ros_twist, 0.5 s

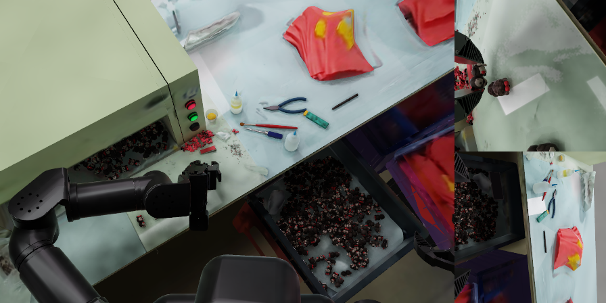R 261 -436 201, 76 31 -58, 39 -92 2, 94. L 465 100 31, 58 -3 -81, 4 100 0, 31. Camera 51 16 1142, 38 2 -92, 1 -100 -2

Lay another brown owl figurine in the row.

right_twist: {linear: {x: 0.000, y: 0.000, z: 0.000}, angular: {x: 0.00, y: 0.00, z: 0.00}}
right_gripper: {position: 0.094}
left_twist: {linear: {x: 0.000, y: 0.001, z: 0.026}, angular: {x: 0.00, y: 0.00, z: 0.00}}
left_gripper: {position: 0.024}
